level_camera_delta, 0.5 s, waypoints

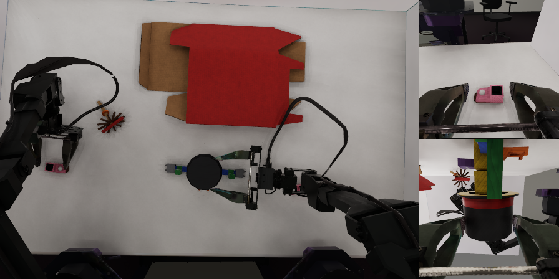R 34 743 -34, -98 15 9, -9 0 -100, 65. L -398 810 -8, -13 40 -91, -99 -1 13, 65. Camera 854, 1 100 7, 100 -1 0

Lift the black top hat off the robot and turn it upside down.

R500502503499501500500 L514457505501502499501
